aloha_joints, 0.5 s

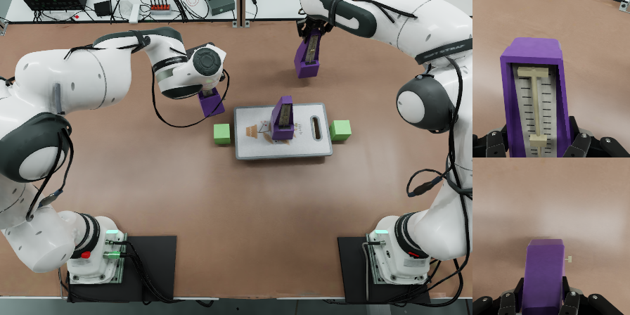R joints 23 39 -1 -69 -2 108 15, 687 -252 216, 1 -5 -100, 13 -99 5, 49. L joints -47 17 5 -117 38 143 -93, 526 148 166, 44 14 -89, 35 -94 3, 67. Camera -85 17 1041, 35 2 -94, 0 -100 -2
[-0.813, 0.305, 0.085, -2.048, 0.664, 2.495, -1.624, 0.75, 0.400, 0.687, -0.021, -1.198, -0.036, 1.886, 0.270, 0.55]

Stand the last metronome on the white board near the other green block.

[-1.023, 0.276, 0.094, -2.074, 1.056, 2.420, -1.986, 0.30, 0.399, 0.712, -0.021, -1.144, -0.029, 1.851, 0.264, 0.09]
